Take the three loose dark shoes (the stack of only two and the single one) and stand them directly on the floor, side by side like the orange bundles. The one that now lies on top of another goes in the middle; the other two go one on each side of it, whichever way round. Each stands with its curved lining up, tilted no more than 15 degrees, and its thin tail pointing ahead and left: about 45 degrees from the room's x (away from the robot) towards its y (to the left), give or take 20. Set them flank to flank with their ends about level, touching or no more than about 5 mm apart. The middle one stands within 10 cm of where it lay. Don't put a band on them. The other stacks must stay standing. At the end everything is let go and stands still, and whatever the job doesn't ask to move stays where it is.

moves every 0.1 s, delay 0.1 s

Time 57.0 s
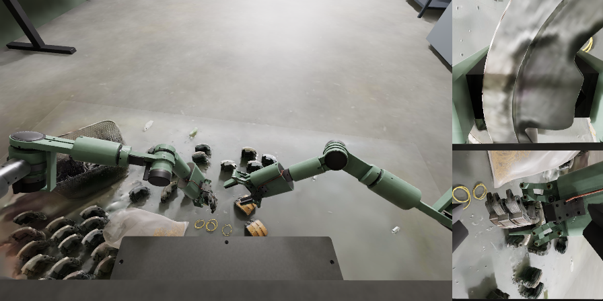C551 R503663336422563504441425530077e638624299 L483697350530595507470516406035e384595332 E500550

L505493498504515494490
L506494498504516494490
L506494498504516494490
L506493498504516494490
L506493498504516494490
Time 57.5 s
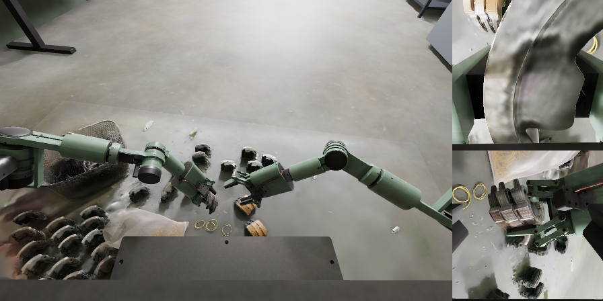C551 R503663336422563504441425530077e638624299 L485694349541591503445528421035e378592332 E500550

L506493498503515494490
L506493498503515494490
L506493498504516494490
L506492498504516494490
L506493498503515494490
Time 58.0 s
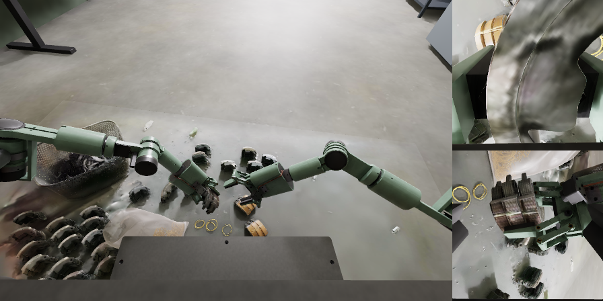C551 R503663336422563504441425530077e638624299 L488691347551586495427540445035e376588334 E500550

L506493498503514494490
L506493498503514494490
L506492498503515494490
L507493496503516494490
L507493496503516494490
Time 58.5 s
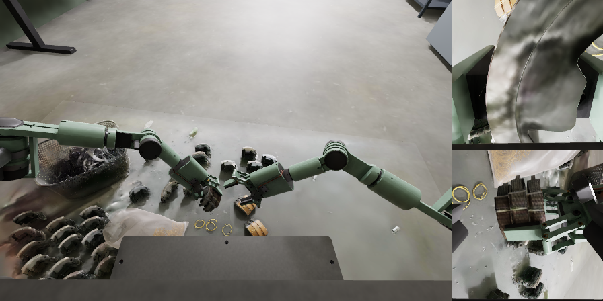C551 R503663336422563504441425530077e638624299 L491686346557580483419553475035e377588334 E500550

L507493496502515494490
L506493496502515495490
L506493495503515494490
L507493495503516494490
L505496498501509497490
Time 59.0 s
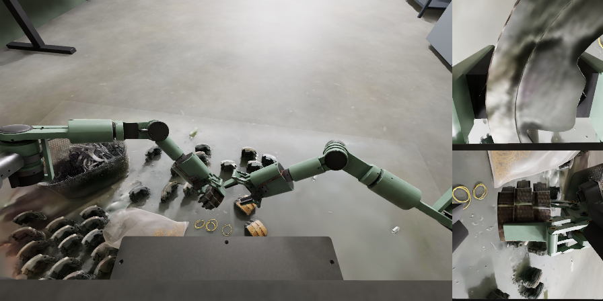C551 R503663336422563504441425530077e637624299 L494683344558576472421561502035e381591333 E500550

L503499499
hold
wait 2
R488509502e489505499
R465526503500501501500e469513499
R459529500e464514499
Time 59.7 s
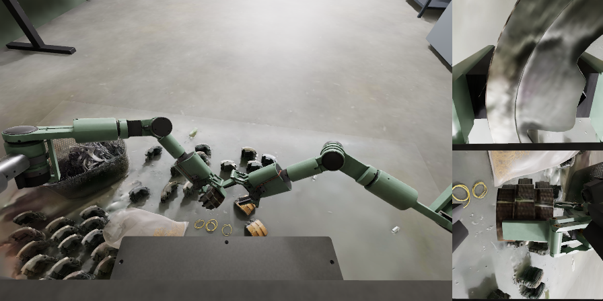C551 R500666337422563504441425531077e635625299 L494683344558575469422562506035e383592333 E500550

R478515497e481507499
R495503499
hold
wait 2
R499502500
R498504500
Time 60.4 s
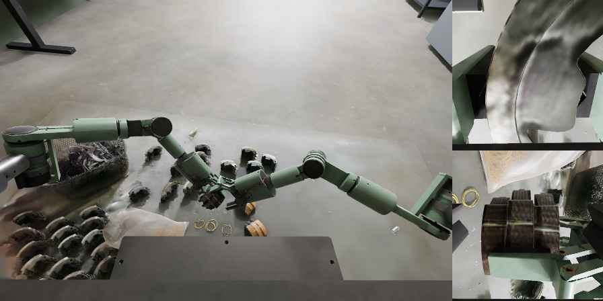C551 R492672336422562504442425531077e627628299 L494683344558575469422562505035e383592333 E500550

R497504500
R497504500
R497504499
R497504499
R497504500
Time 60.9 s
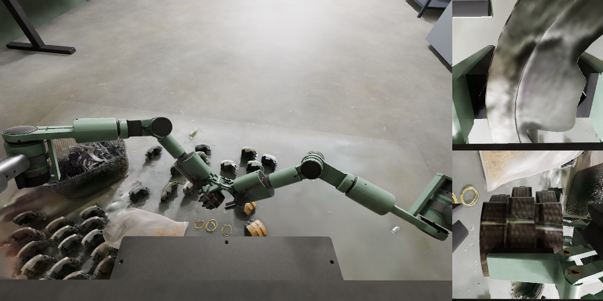C551 R491673337422562505442425531077e626629298 L494683344558575469422562505035e383592333 E500550

R497504500
R497503500
R497503500
R496504500
R497504500
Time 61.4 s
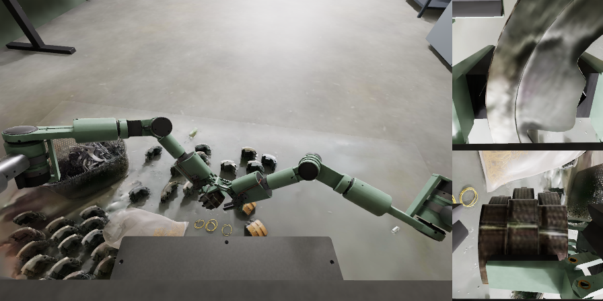C551 R489675337422562505442425531077e625629298 L494683344558575469422562505035e383592333 E500550

R497503499
R496503500
R496504500
R497503500
R497503500
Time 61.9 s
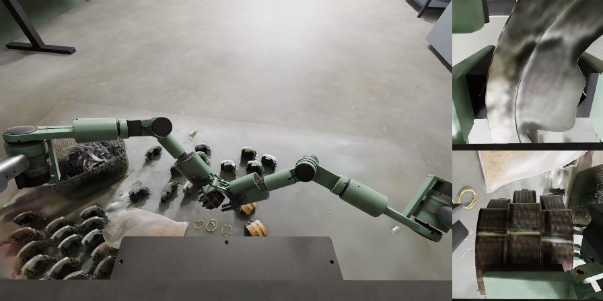C551 R487677337422562505442425531077e623630298 L494683344558575469422562505035e383592333 E500550

R496503500
R496503500
R497503500
R497503500
R496503500
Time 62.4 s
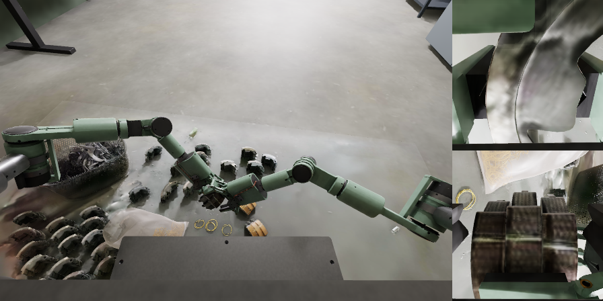C551 R486678337422562505442425531077e621630298 L494683344558575469422562505035e383592333 E500550

R496503500
R497503500
R497503500
R496503500
R496503500
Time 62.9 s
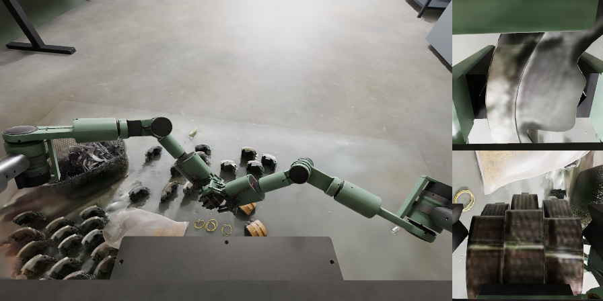C551 R484680337422562505442425531077e620631298 L494683344558575469422562505035e383592333 E500550

R496503500
R498502500
hold
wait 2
R500500500500500500478
R500500500500500500478
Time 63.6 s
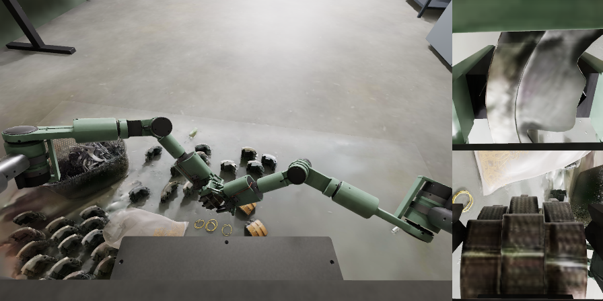C551 R483680337422562505442425531072e618631298 L494683344558575469422562505035e383592333 E500550

R500501500500500500483
R500501500500500500487
R500500500500500500487
R500500500500500500487
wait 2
L500500500500500500514
L500500500500500500512
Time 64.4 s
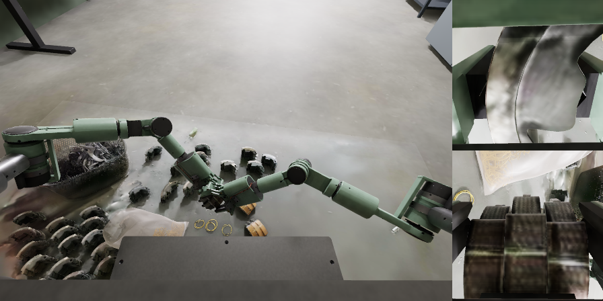C551 R483681337422563504441425531068e619631298 L494683344558575469422562505035e383592333 E500550

L500500500500500500510
hold
L496498502
L494494503
L491488505
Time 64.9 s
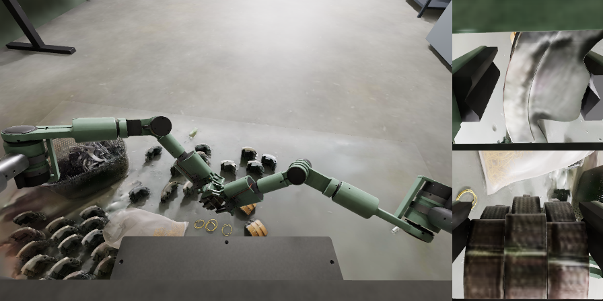C551 R484682337423563504441426531068e619631298 L494681344559575469422563505045e382591333 E500550

L488485506
L485482509
L483480509
L480474511
L477468512
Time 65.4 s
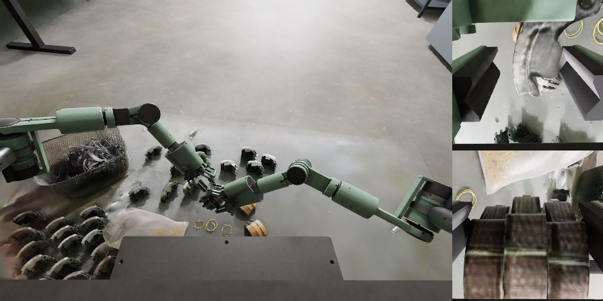C551 R484682337423563504441426531068e619631298 L487672348559575469422563505045e375586334 E500550

L473460515
L471455516
L470453517
L470454516
L483473510
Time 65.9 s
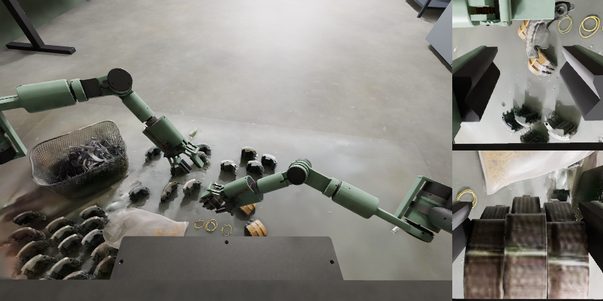C551 R484682337423563504441426531068e619631298 L473650355559575469422563505045e364576335 E500550

L495493503
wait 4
R500501500e499500501
R499503501499501499490e498500501
R498505501497503499490e496500502
R497506501496504499490e496500502
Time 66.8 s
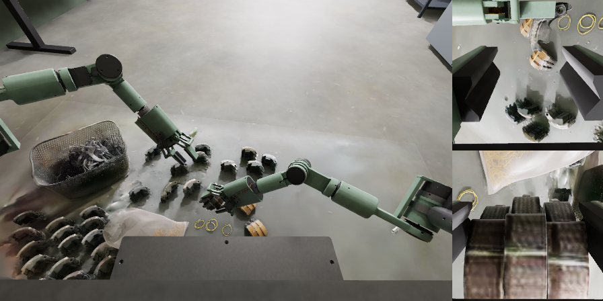C551 R483682337423564505441427533068e618631298 L470645358559575470422563505045e361572335 E500550

R497508502495505499490e494500502
R496510503493506498490e492500503
R496512502492508497490e491500503
R495513502492509497490e490500503
R495515503491509498490e490500504
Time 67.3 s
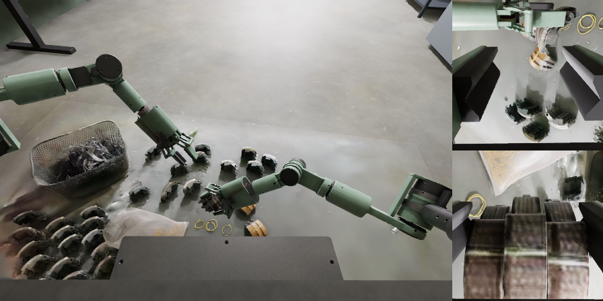C551 R482688338427568506444435552068e614631300 L470645358559575470422563505045e361572335 E500550

R494516504491511498490e489499504
R494517504490512497490e487499504
R494517504490512496490e486499505
R494518505490513497490e485498505
R494518505490514497490e485498505
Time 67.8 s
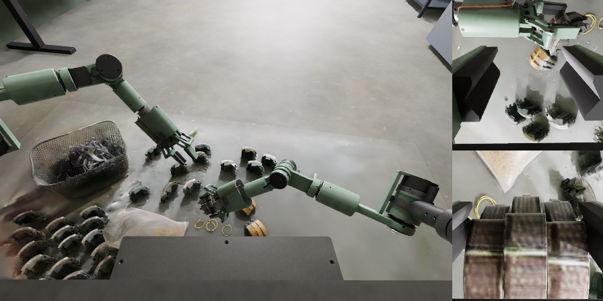C551 R479696340432573509455449573068e608630302 L470645358559575470422563505045e361572335 E500550

R495518506490515497490e484498505
R495518507490516497490e484498505
R495518507490516497490e483497505
R495517508491516497490e483497505
R496517509491517497490e483497504
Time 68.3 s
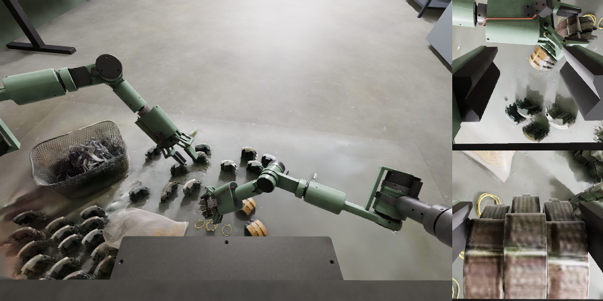C551 R477706344440579513478467592068e600629304 L470645358559575470422563505045e361572335 E500550

R497516509492518498490e483497504
R497515510493518498490e484496504
R497515511493518499490e483496504
R497513511494518499490e483496503
R498512512495517499490e484496503
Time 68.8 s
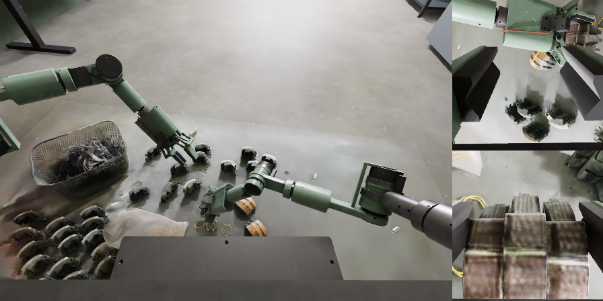C551 R476714349448583521512482598068e591626306 L470645357559575470422563505045e361572335 E500550

R498510512495517500490e484495503
R499509513496517500490e485495503
R499508513497516501490e485495502
R499506513497516501490e486496502
R499505514498516501490e486495502
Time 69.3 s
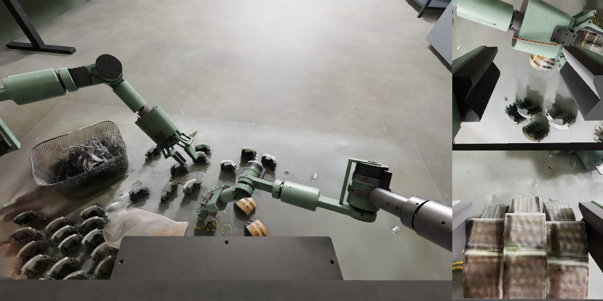C551 R476719356456585530543491590068e584624307 L470645357559575470422563505045e361572335 E500550

R499504514498514502490e486495502
R499503513499513502490e488496501
R499502513499513502490e488496501
R499502511500511502490e489496501
R499501511500511502490e491497501
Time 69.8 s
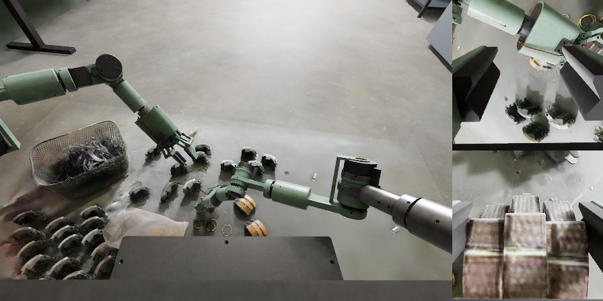C551 R476721362462584538566496575068e577622308 L470645357559575470422563505045e361572335 E500550

R500500510500509502490e492497500
R499499509500508502490e494498500
R500500508500507502490e494498500
R500500506500505502490e496498501
R500500504500503501490e497499501
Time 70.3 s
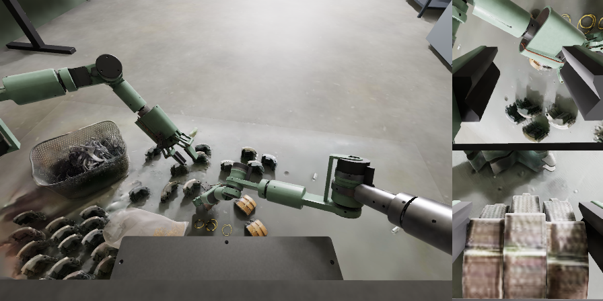C551 R476720367465583543578500563068e573620308 L470645357559575470422563505045e361572335 E500550

R500500503e497499500
Re498500500
hold
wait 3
R501503500
R500504500
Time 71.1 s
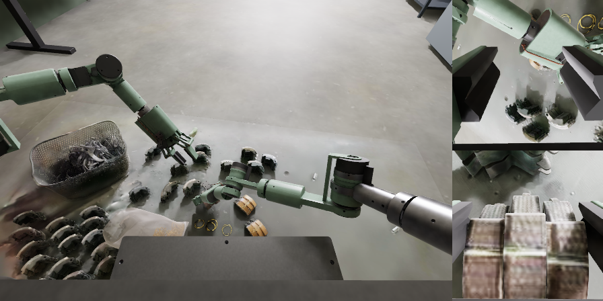C551 R475720368465583544578500562068e573620308 L470645357559575470422563505045e361572335 E500550

R500505500
R500505500e496510485
R499505500e496511482
R500506499
R500506498
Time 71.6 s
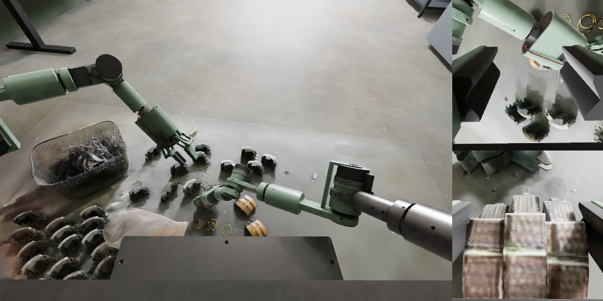C551 R475723368465583544579500562068e571623303 L470645357559575470422563505045e361572335 E500550

R500505499
R499503500e496506488
R499503500e496507487
R500504499
R500504499
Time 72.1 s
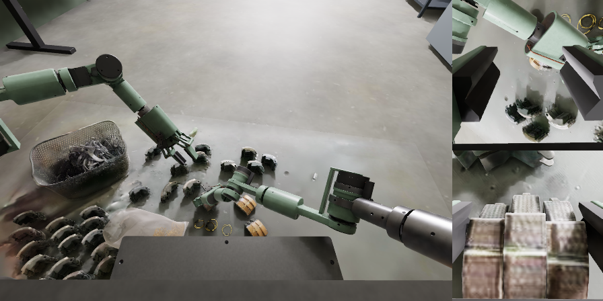C551 R475725368465583544579500562068e569624300 L470645357559575470422563505045e361572335 E500550

R500503500
R499503500
R500503499
R500503499
R500504500
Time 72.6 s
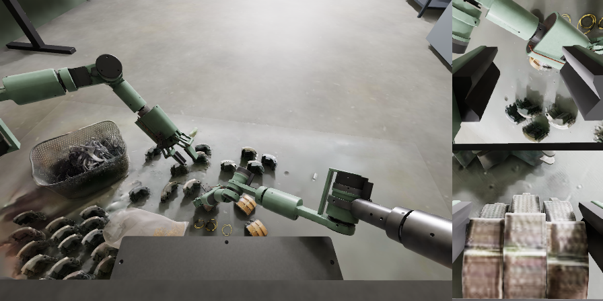C551 R475726368465583544578500562068e568624299 L470645357559575470422563505045e361572335 E500550

R500504499
R500500500
R500500500
hold
hold
R500501500500500500508
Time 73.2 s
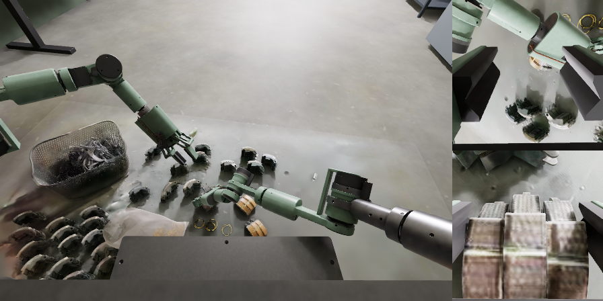C551 R474726368465582544578500562068e568624299 L470645357559575470422563505045e361572335 E500550

hold
hold
hold
hold
R500500500500500500514
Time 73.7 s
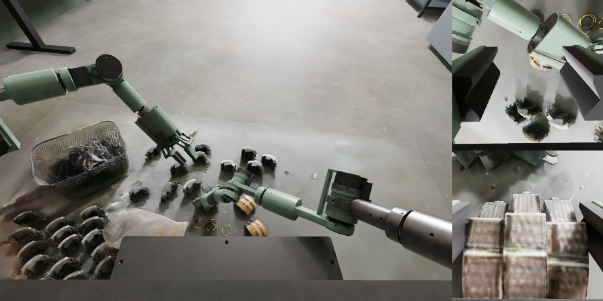C551 R475726368465583544578500562069e568624299 L470645357559575470422563505045e361572335 E500550

hold
R501501500
hold
hold
hold
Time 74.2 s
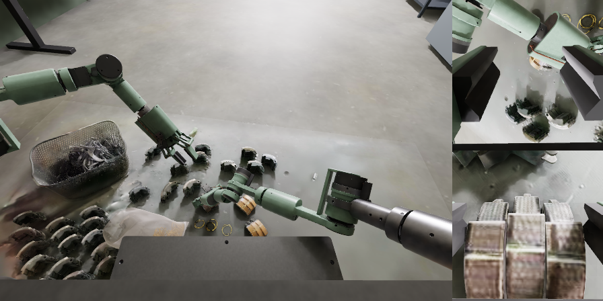C551 R475726368465583544578500562073e568624299 L470645357559575470422563505045e361572335 E500550

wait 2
R500498499
R501495499
R502492498
R503490497e510506498
R503487497e511506498
R503486496
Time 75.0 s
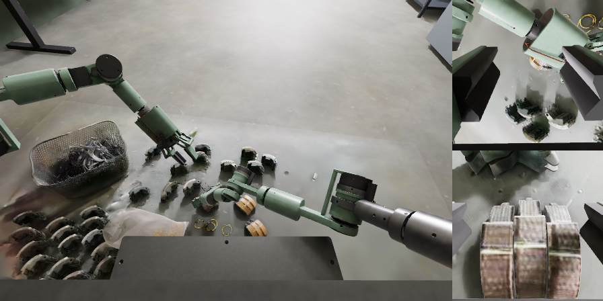C551 R474721367464582544578500562073e572625299 L470645357559575470422563505045e361572335 E500550

R505480495
R506475494
R509464492
R511454490
R512450489
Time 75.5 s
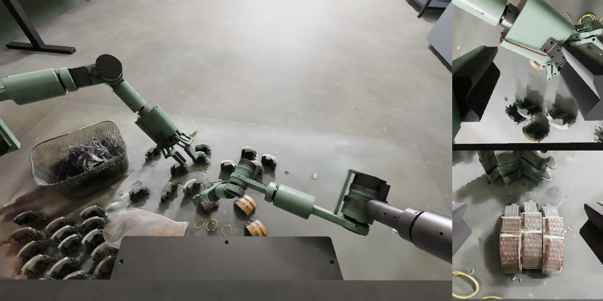C551 R478704362464582544578500563073e580627301 L470645357559575470422563505045e361572335 E500550

R512451489e519495516
R507472494e511495513
R502493500
hold
hold
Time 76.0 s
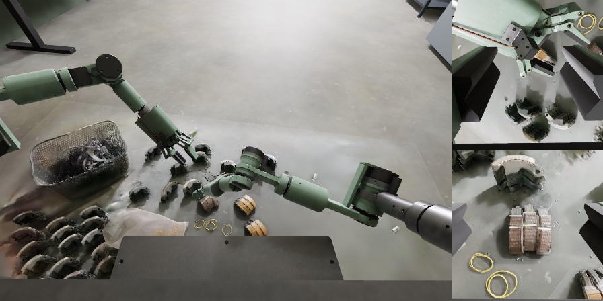C551 R480691359464582544578501563073e586626305 L470645357559575470422563505045e361572335 E500550

hold
hold
hold
hold
hold
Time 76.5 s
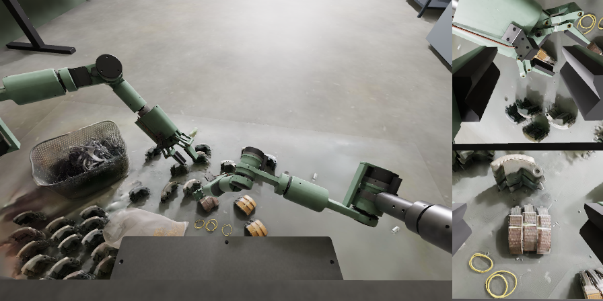C551 R480691359464582544578501563073e586626305 L470645357559575470422563505045e361572335 E500550

hold
hold
hold
hold
hold
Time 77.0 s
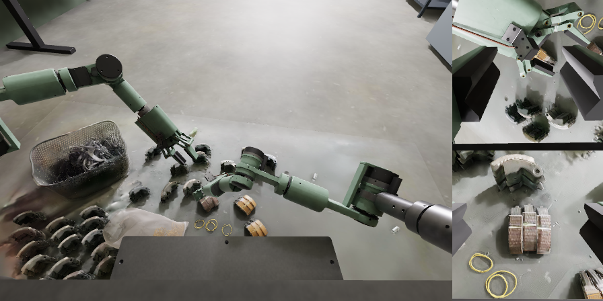C551 R480691359464582544578501563073e586626305 L470645357559575470422563505045e361572335 E500550

hold
hold
hold
hold
hold
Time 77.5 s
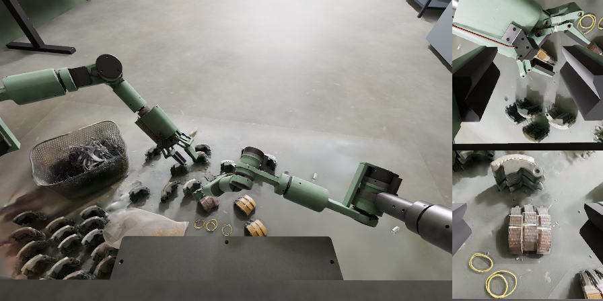C551 R480691359464582544578501563073e586626305 L470645357559575470422563505045e361572335 E500550

done
